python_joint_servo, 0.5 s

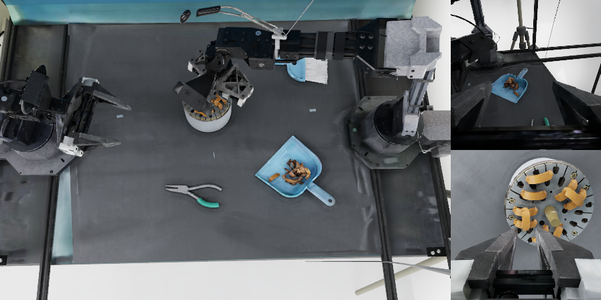R joints -10 19 -7 4 75 -63, 67 -10 160, -4 7 -100, 62 79 3, 19. L joints -12 -55 70 2 -13 -2, -61 186 296, -21 -98 -3, -98 21 1, 67. Camera -319 -11 993, 28 -2 -96, -2 -100 1
right.servo_j([-0.169, 0.333, -0.130, 0.072, 1.305, -1.099])
right.gripper.move(0.019)
left.servo_j([-0.209, -0.963, 1.215, 0.036, -0.229, -0.042])
left.gripper.move(0.067)

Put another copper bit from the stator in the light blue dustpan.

right.servo_j([-0.186, 0.340, -0.045, 0.098, 1.202, -1.130])
right.gripper.move(0.020)
